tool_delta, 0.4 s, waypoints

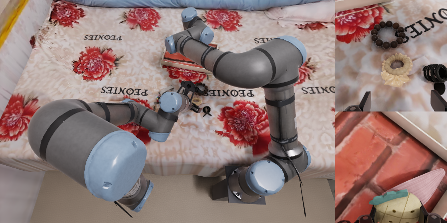R 174 882 832, 24 97 5, 43 -6 -90, 54. L 111 837 477, 34 83 44, 84 -5 -55, 82. Camera 932, 0 89 46, 100 0 0

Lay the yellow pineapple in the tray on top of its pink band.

R497500512503501502486 L492499527499520501499
